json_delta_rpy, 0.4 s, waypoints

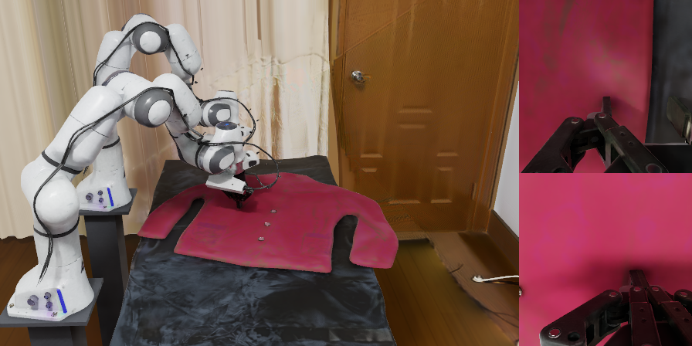R 478 198 28, 11 23 -97, -91 42 0, 0. L 452 454 25, 6 -15 -99, -36 92 -16, 56. Camera 486 -1590 952, 3 91 -41, 100 -4 0

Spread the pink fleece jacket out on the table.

{"right": {"position": {"x": 0.2, "y": 2.2, "z": -14.7}, "rotation": {"roll": 0.1, "pitch": 0.2, "yaw": 0.1}}, "left": {"position": {"x": 0.2, "y": -1.4, "z": -10.4}, "grip": 0.63}}
